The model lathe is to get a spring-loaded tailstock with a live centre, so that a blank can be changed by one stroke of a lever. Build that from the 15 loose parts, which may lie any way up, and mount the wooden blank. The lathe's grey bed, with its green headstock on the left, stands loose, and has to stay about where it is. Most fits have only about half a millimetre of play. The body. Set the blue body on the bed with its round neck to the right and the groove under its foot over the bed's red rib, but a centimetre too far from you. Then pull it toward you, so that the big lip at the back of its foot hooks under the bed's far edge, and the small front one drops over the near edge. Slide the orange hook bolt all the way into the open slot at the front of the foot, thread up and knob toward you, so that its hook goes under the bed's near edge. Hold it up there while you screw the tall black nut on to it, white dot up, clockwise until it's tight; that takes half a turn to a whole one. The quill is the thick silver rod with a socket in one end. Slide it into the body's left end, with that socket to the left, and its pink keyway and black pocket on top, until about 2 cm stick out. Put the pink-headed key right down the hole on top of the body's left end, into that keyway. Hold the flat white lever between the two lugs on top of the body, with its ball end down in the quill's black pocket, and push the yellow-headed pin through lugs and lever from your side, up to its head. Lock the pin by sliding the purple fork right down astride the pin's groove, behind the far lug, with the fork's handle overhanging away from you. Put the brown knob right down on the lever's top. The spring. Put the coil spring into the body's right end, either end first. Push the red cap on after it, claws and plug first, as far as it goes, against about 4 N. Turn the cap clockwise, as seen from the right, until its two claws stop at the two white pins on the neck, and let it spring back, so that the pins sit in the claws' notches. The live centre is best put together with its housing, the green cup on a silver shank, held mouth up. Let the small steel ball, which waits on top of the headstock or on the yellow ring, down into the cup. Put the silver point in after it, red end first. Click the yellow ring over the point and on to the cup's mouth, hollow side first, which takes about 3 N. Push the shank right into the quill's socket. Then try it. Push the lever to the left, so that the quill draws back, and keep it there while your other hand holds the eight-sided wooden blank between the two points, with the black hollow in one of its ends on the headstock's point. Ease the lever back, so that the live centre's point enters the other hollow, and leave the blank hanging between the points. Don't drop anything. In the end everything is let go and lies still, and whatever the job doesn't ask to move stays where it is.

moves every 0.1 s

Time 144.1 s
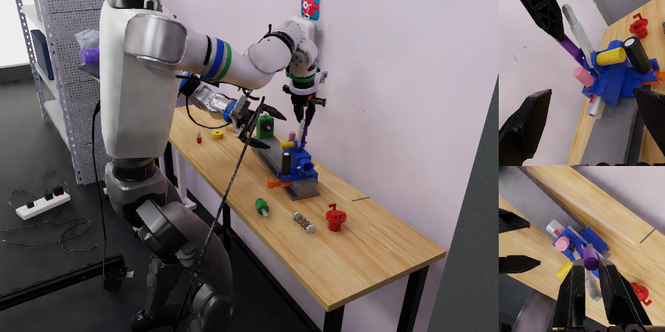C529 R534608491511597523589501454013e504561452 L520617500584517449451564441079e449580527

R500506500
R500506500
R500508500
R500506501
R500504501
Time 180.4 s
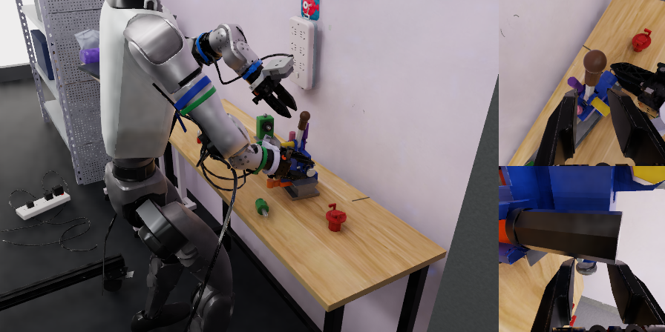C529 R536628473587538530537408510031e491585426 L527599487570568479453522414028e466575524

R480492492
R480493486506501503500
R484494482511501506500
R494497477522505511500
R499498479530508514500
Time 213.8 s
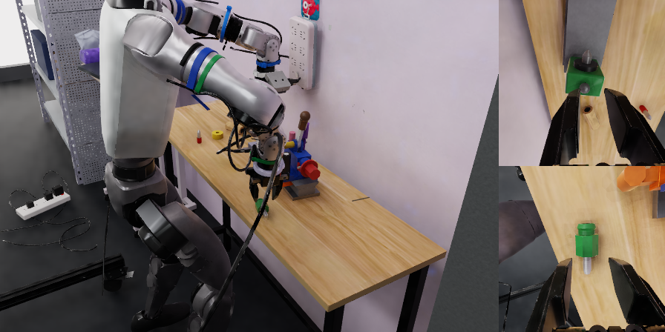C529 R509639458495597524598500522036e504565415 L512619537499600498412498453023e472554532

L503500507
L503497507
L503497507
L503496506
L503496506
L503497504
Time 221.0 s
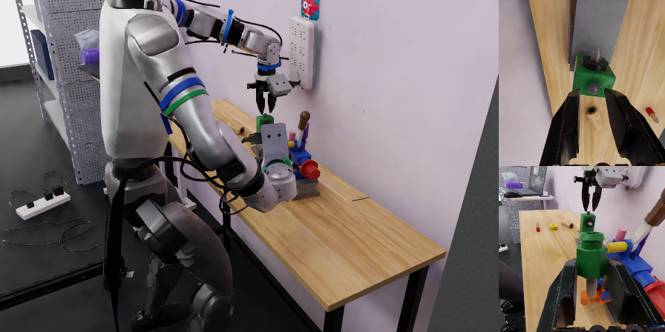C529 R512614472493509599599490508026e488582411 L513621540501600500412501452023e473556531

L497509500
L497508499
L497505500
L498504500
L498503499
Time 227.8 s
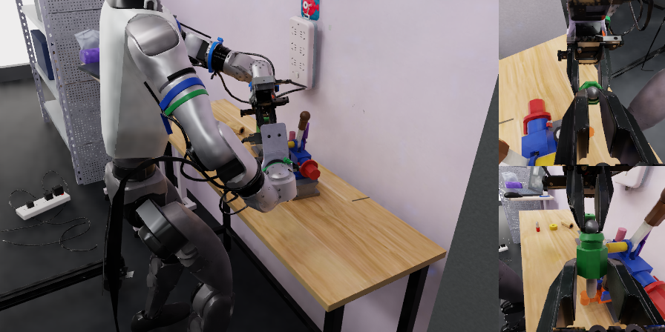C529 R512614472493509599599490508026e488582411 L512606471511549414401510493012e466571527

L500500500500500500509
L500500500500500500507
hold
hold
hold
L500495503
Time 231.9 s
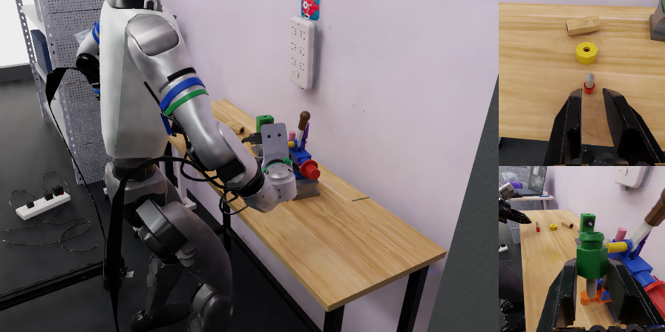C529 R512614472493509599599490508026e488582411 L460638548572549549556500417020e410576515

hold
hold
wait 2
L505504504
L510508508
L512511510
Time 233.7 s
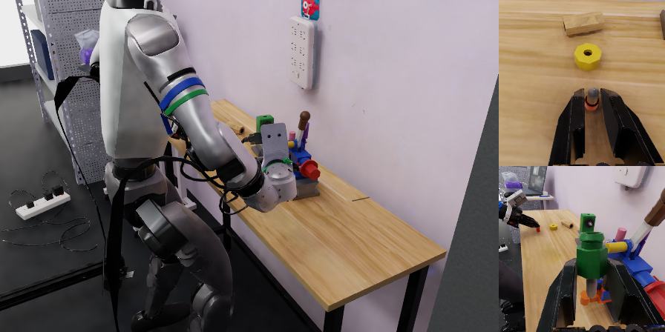C529 R512614472493509599599490508026e488582411 L466642552571550548556500417016e416580516

L501499501500500499485
L502499501500500499485
L501500501500500500492
L500500501500500500492
L500500500500500500492
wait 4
L500497500
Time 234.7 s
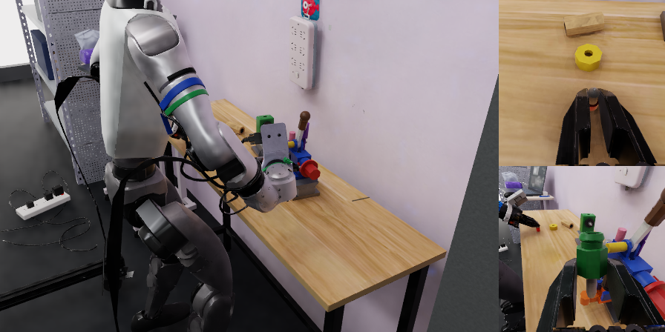C529 R512614472493509599599490508026e488582411 L466642552572550548556500417010e416580516

L500495500
L501488499
L500484498
L509474486496507494492
L518468473493514488492
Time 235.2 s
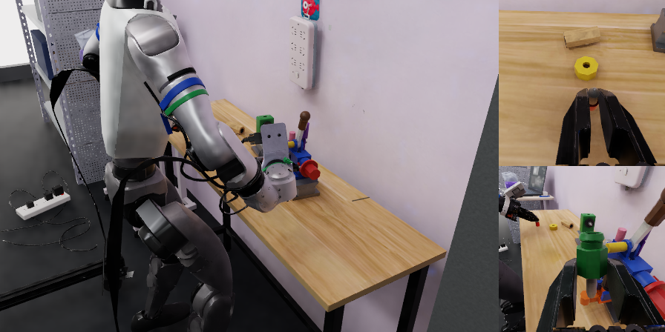C529 R512614472493509599599490508026e488582411 L467635550575549544552498415010e412575519

L528462458491521483492
L535457449492525481492
L540455443493527482492
L540455441495527484492
L540456438497528485492
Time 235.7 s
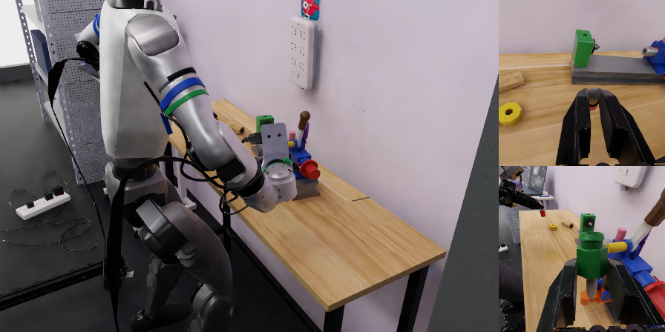C529 R512614472493509599599490508026e488582411 L481618530594532510517480404010e410570522

L538458437498529487492
L539459436499530488492
L538461436500531490492e516505511
L537464435502533491492e523510511
L536465435503534492492
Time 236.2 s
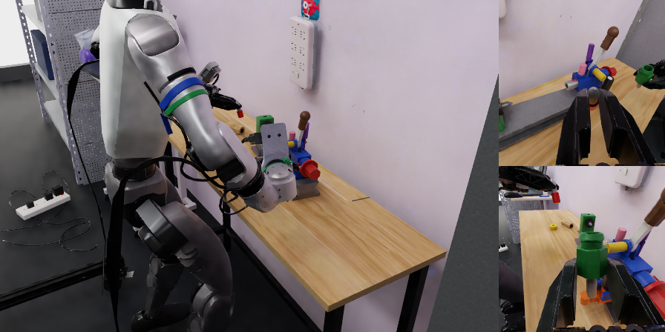C529 R512614472493509599599490508026e488582411 L499601504593516467470481407010e418571528

L534470435505537492492
L530477434505539494492
L524490440506540496492
L519501447508541498492
L510513462508535500492
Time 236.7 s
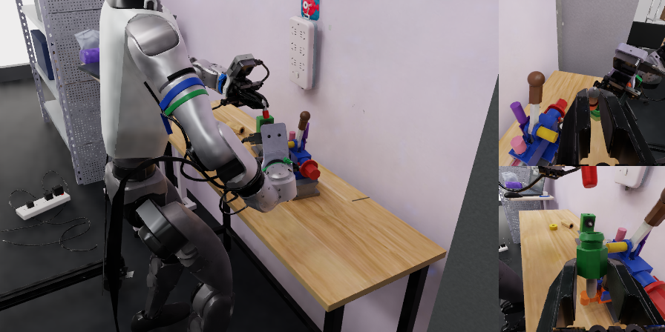C529 R512614472493509599599490508026e488582411 L511593479560513421421494439010e441577531

L505518473507529501492
L501518485505517501492
L502512490502509499492
L501504495501503498492
L503497496500502497492
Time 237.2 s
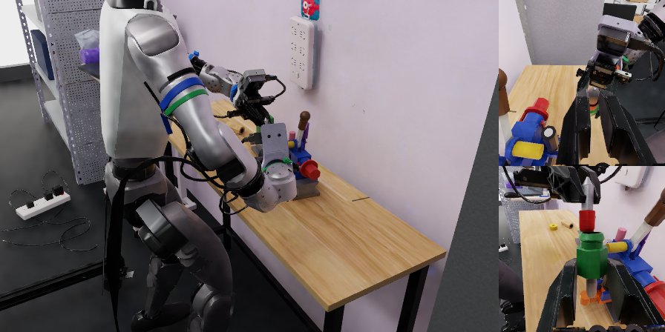C529 R512614472493509599599490508026e488582411 L512601473543519412411495455010e450578528

L503494497500502497492
L503493497499501497492
L503493497
L503493497
L502494497
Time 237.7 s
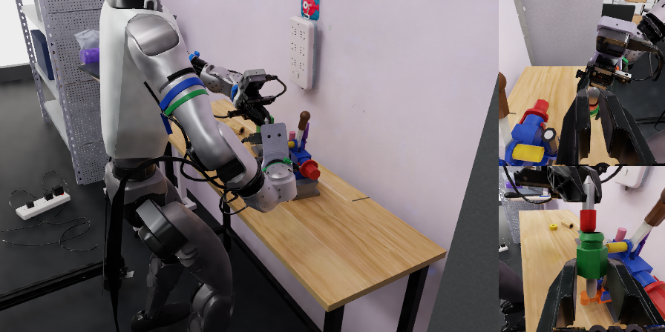C529 R512614472493509599599490508026e488582411 L512600473542519411410496456010e451578528

L502495499
L501496499
L501497499
hold
hold
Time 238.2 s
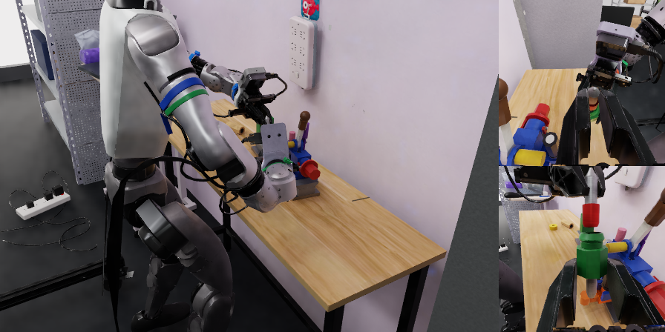C529 R512614472493509599599490508026e488582411 L512599472542518411410497457010e451578528

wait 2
L500501500499500500492
L500502500497500499492
L501502501
L500503502
L499503502
L498503501
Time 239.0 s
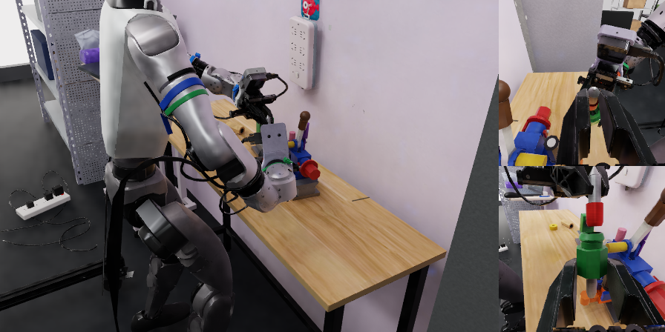C529 R512614472493509599599490508026e488582411 L513599472543515411410497457010e451579527

L498503501
L499502500
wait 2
L499502499
L499503499499501501491
L500504498
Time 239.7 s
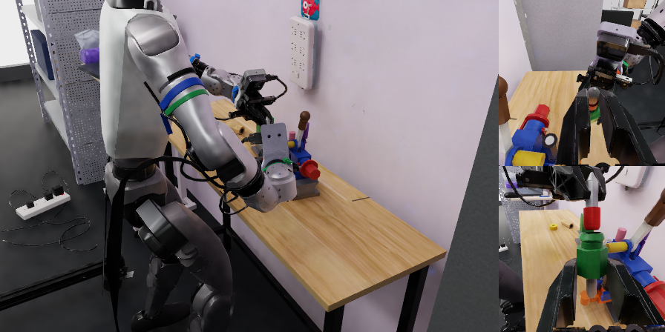C529 R512614472493509599599490508026e488582411 L512600472542515411410496457010e451580527

L500505498
L501506497
L501507497
L500505498
L500505498
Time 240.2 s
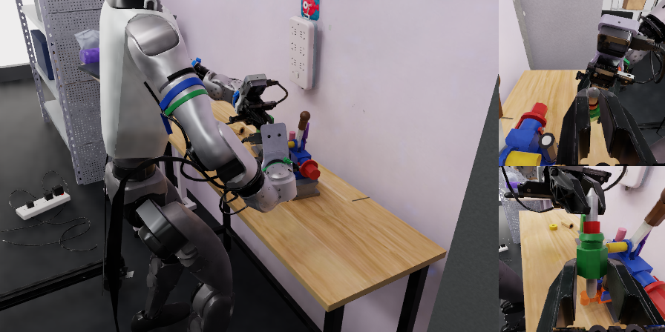C529 R512614472493509599599490508026e488582411 L513602472542514410410495457010e452581525

L501506497
L501506498
L500503498
hold
hold
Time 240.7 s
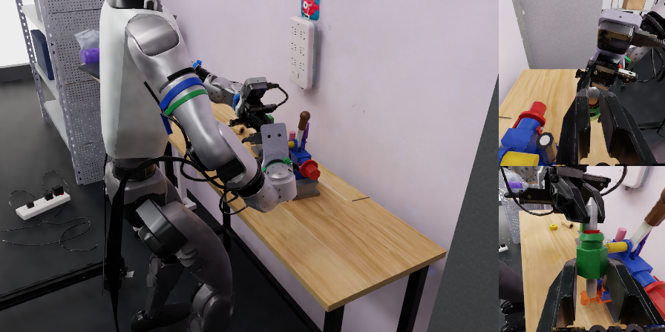C529 R512614472493509599599490508026e488582411 L513604471542514410410495457010e452581524

hold
L500500500500500500514
L500500500500500500511
L500499500500500500508
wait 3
L497500506
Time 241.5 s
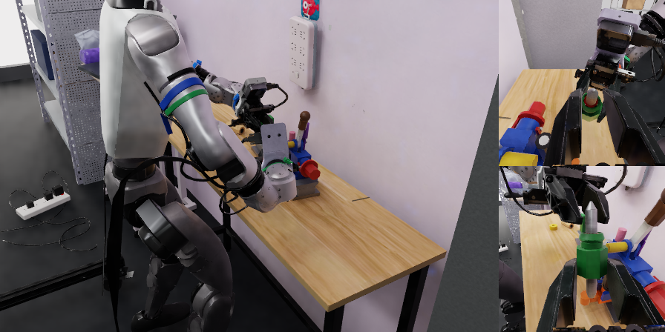C529 R512614472493509599599490508026e488582411 L513604471542514410410495457020e452581525

L495500512
L490497523500498501500
L486494531500496502500
L480496541502485506500
L476499546504476510500
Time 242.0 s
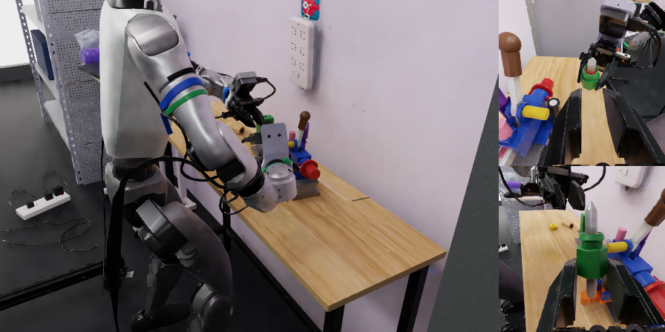C529 R512614472493509599599490508026e488582411 L507605482546519414413494452020e445578530

L470505553505471512505
L469508556505472511505
L468512560504473509508
L468514563505474507506
L468517565505475507508
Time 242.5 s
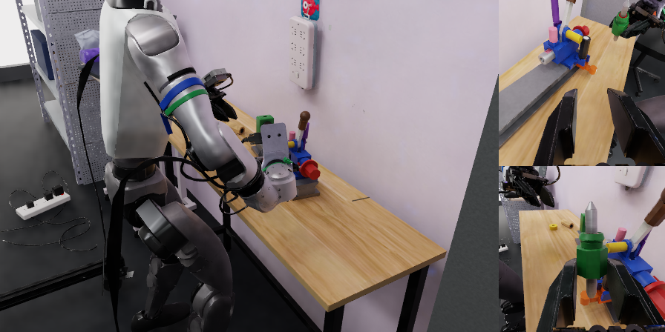C529 R512614472493509599599490508026e488582411 L490612509572539443444485418030e422565535

L466521568507475509506e475489492
L465524569507475509509e479495490
L464527570507475510506
L465530570508473511509
L462533570507471513507
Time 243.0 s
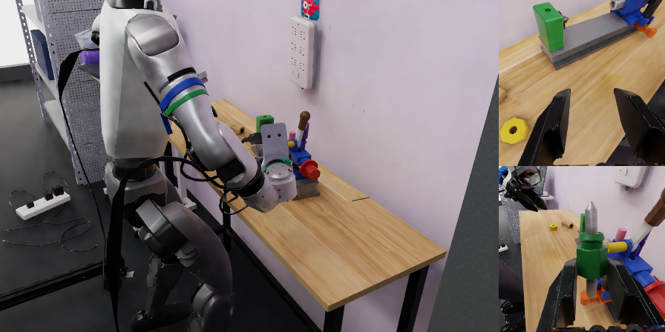C529 R512614472493509599599490508026e488582411 L477623536581554476479488403043e416564532

L465537567508467515500
L468541566509464517500
L481537549508468516500
L490533534506472515500
L496525518503483510500
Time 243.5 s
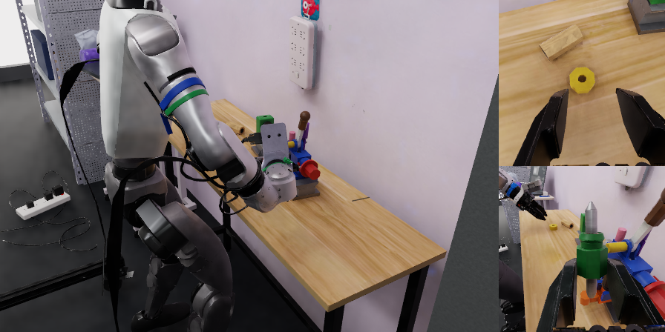C529 R512614472493509599599490508026e488582411 L472636557573567514520499402046e418569530

L498521509501491507500
L494513506500497504500
L490509505500498504500
L489505503500499504500
L491504502501499503500
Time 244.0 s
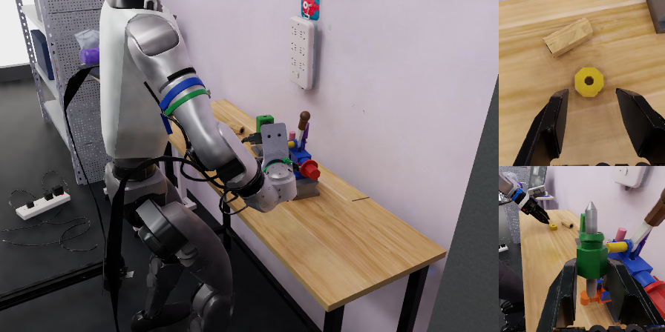C529 R512614472493509599599490508026e488582411 L474640558570569519527499404046e421573529

L491504502501499503500
L491503503
L492502502
L495502501
L497500501
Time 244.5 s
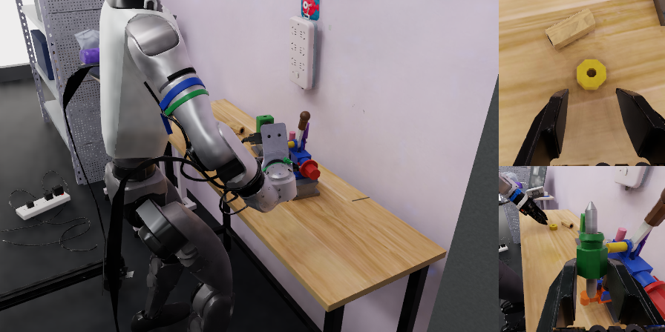C529 R512614472493509599599490508026e488582411 L472641559568571520528500404046e421572529

hold
hold
hold
hold
L506505501500501500500
L511509502
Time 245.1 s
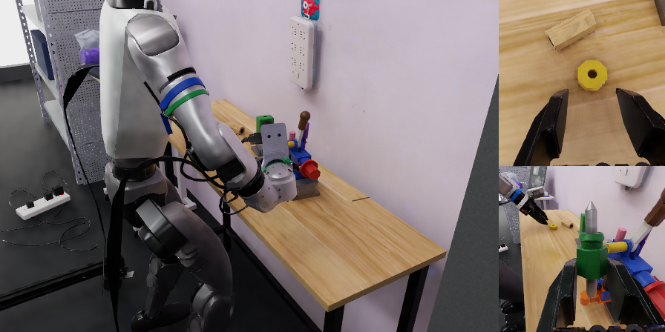C529 R512614472493509599599490508026e488582411 L473641559568570520527501404046e422573529

L512513503
L509515502
L507514502
L505512501
L503508500
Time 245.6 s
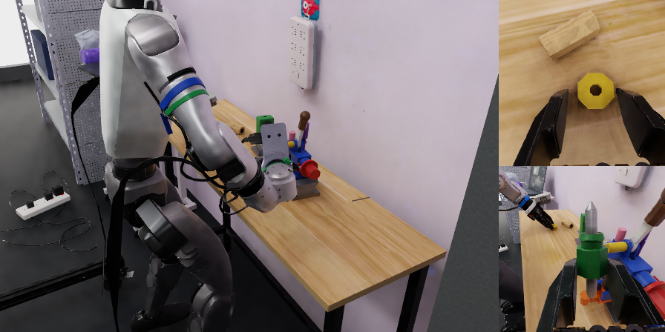C529 R512614472493509599599490508026e488582411 L478646561568570520527501404046e429578528

L502506499
L502504498499501500492
L502503497499501499492
L502501498499501499495
L502501498
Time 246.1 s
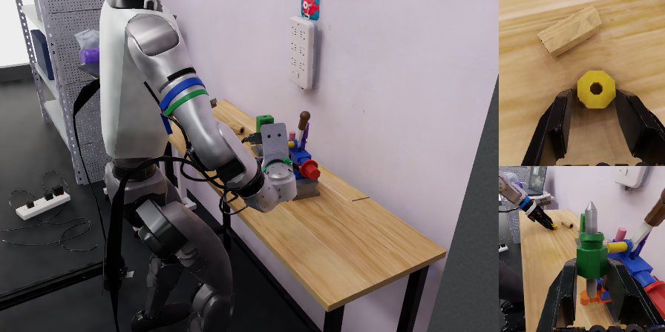C529 R512614472493509599599490508026e488582411 L477647561568571520527501404039e431579528

L503501498
L503501498
L502501498499500500462
L501500498500500500462
L501500499500500500468
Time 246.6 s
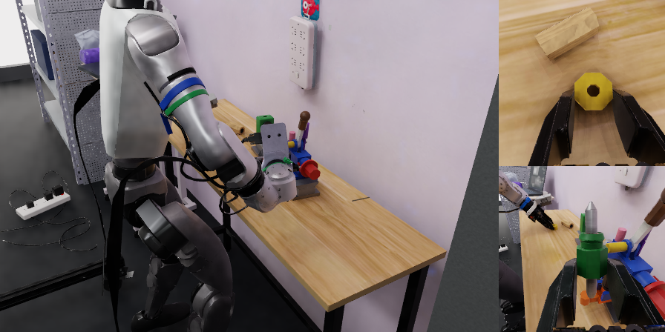C529 R512614472493509599599490508026e488582411 L478647560569570519526500404033e431579528

L500500499500500500468
L498501501500500501468
hold
hold
hold
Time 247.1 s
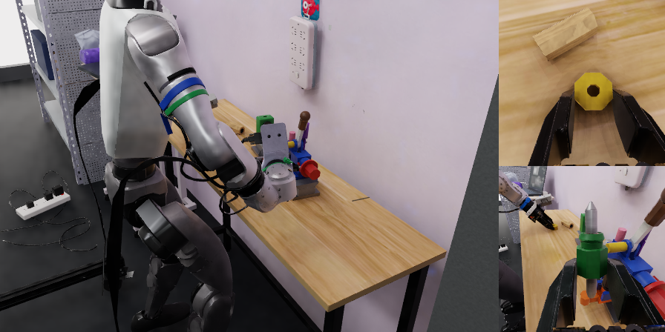C529 R512614472493509599599490508026e488582411 L478647560569570519526500404033e431579528

hold
L500498500
L500496500
L501490499
L502486499
L505479496498502496490
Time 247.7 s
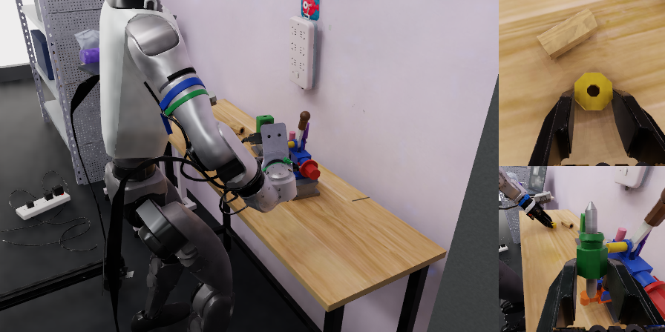C529 R512614472493509599599490508026e488582411 L477645560567572518525502403033e428576529

L509474491496504493490
L519464473492513486490
L528457455489521480490
L535451443490526478490
L535449442493527479490
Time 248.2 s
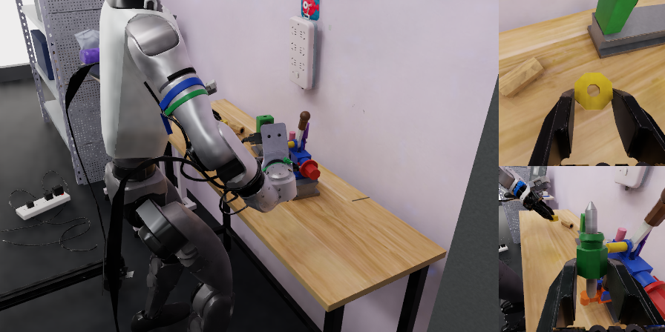C529 R512614472493509599599490508026e488582411 L484630545580559492499487401033e422570531

L534448440495527482490
L532450438496527483490
L530452435498528485490
L529454435498529487490
L528455434500530488490
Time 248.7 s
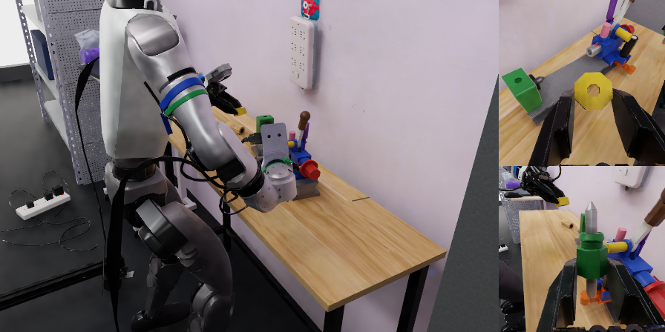C529 R512614472493509599599490508026e488582411 L497611519580540456457487410033e424566535

L526457433501531489490e521505506
L524461431502534490490e530510505
L524463432503536490490
L521472435505539491490
L516481436507540494490
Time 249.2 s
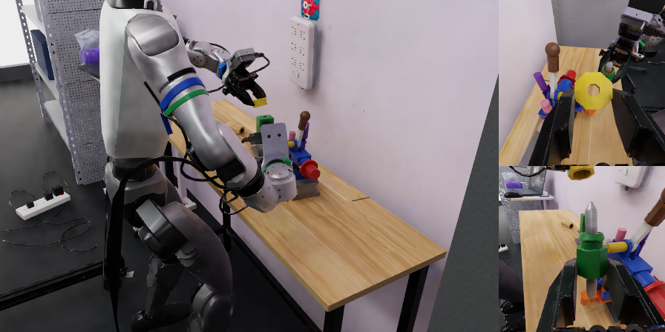C529 R512614472493509599599490508026e488582411 L509595490552532421416501445033e441569536

L511496446509540495490
L507506455510539496490
L504517470508531497490
L502520480506523498490
L501518490503512498490
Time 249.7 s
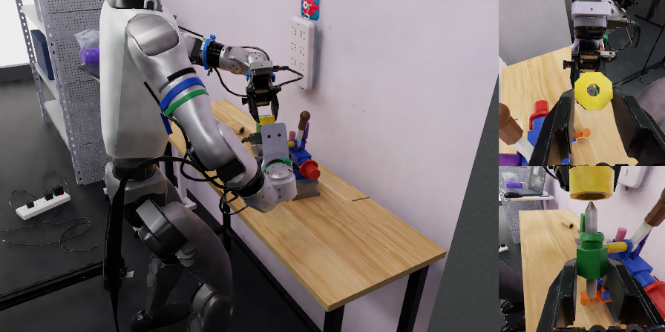C529 R512614472493509599599490508026e488582411 L511600475512542410401507490033e462572530

L503511492501505497490
L503501495499502497490
L503496495498502497490
L502494496498501498490
L502494495498501498490
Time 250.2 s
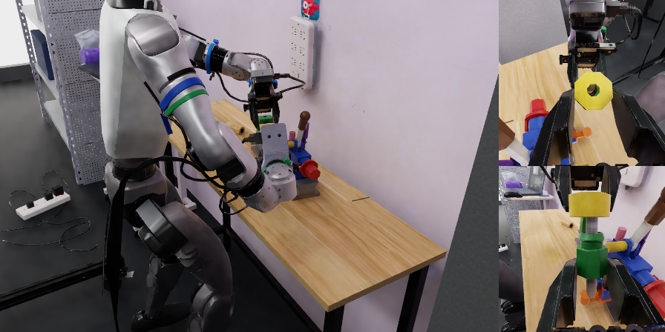C529 R512614471493509599599491508026e488582411 L511603474511543410401508492033e463573528

L502493495
L501493495
L501494496
L502495498
L502496499
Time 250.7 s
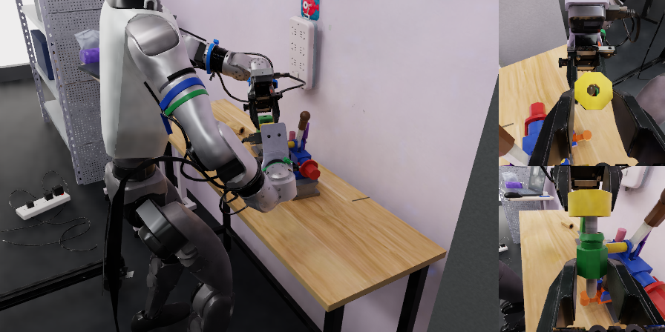C529 R512614472493509599599490508026e488582411 L511602473510542410401509493033e464573527

L502497499
L501498500
hold
hold
hold
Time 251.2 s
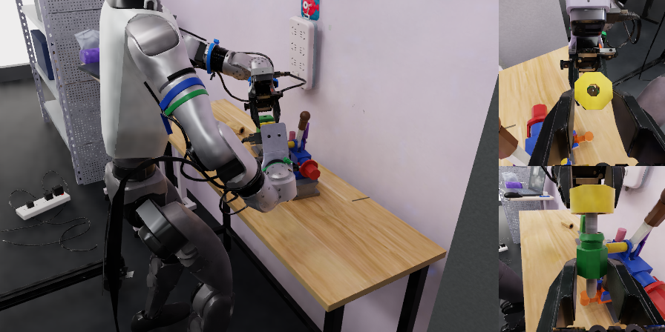C529 R512614472493509599599490508026e488582411 L512602473511541410401510493033e464573527

hold
L501501499500500499490
L501503499
L501506498
L500508498
L500510498
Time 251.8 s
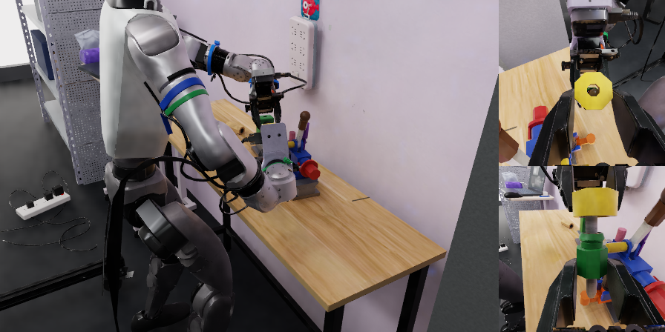C529 R512614472493509599599490508026e488582411 L512602472511540409401511493033e464574526

L500511498
L500512497
L499512497
L499510498
R499498500 L498508499
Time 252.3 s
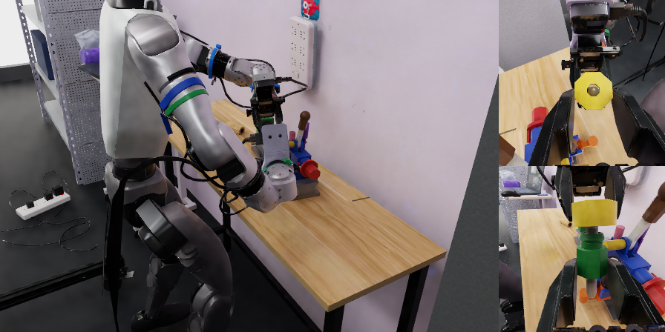C529 R513614471494509599599491507026e488582411 L513605471511540409401511493033e465575525

R498498501 L497507499
L498504500
L498504500
L498504500
L498503500
L498503500
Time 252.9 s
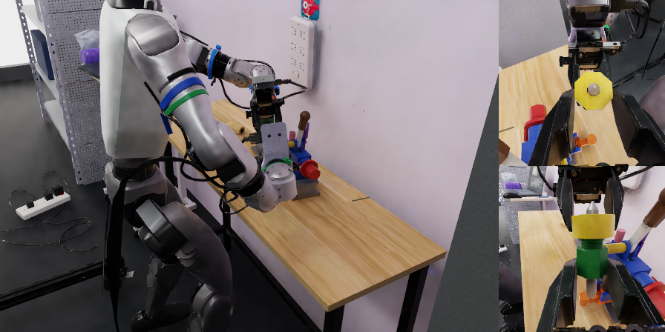C529 R512613472493508599599490507026e488582411 L513606471511541409401511493033e465575524

L499502500
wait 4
R500500500 L500501500
R501499500 L501503500
R501498501501500500490 L501504499
R501497501 L501505499
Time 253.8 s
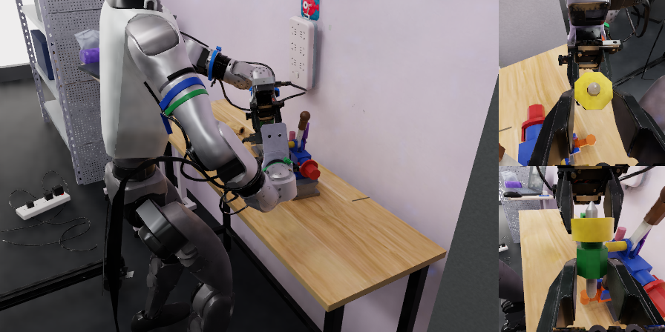C529 R512614471493509599599491508026e488582411 L513607471511541409401510493033e465575524

R501495502 L500505499
R502494503503500498490 L500505499500501501490
R501495503503500498490 L500504500
R502496502 L500502501
R502496501501501499490 L501499501
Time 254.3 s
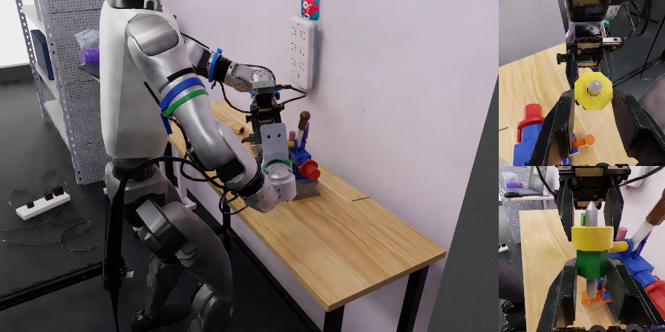C529 R512614472493509599599491508026e488582411 L512608471510541409401510494033e466576523

R502498499 L502497500499500499490
R501498500 L502498500
L502498501
R502498500 L502498501
R502498500 L501498501
